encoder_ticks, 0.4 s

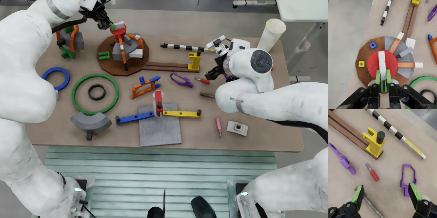R joints 18 -17 4 -156 2 173 -19, 485 -217 133, 52 19 -83, 60 -78 20, 82. L joints -42 11 37 -105 -41 122 89, 635 224 201, 15 -48 -86, -95 -30 0, 13. Camera -150 0 1036, 44 0 -90, 2 -100 1
2253,1852,2098,272,2075,4018,1837,82,1572,2168,2465,850,1578,3430,3058,13

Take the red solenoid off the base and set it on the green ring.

2253,1852,2098,272,2075,4018,1837,82,1497,2065,2460,707,1701,3655,2731,0
